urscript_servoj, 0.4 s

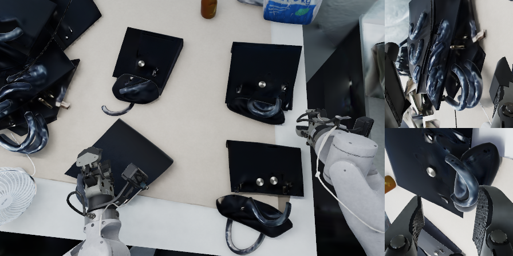R joints -53 -43 58 -104 93 51 -53, 531 -280 174, 63 2 -77, -77 -3 -63, 42. L joints 109 -56 -57 -135 152 4 -69, 338 267 208, 90 36 -25, -16 -28 -95, 70. Camera 240 8 909, 29 4 -96, 14 -99 0
servoj([-0.9281, -0.7509, 1.0210, -1.8144, 1.6195, 0.8933, -0.9296]) # right
rq_move(166) # right
servoj([1.9001, -0.9713, -0.9903, -2.3498, 2.6529, 0.0640, -1.2034]) # left
rq_move(107) # left

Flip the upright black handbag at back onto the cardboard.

servoj([2.0371, -0.8713, -0.9112, -2.3636, 2.7681, 0.1095, -1.1711]) # left
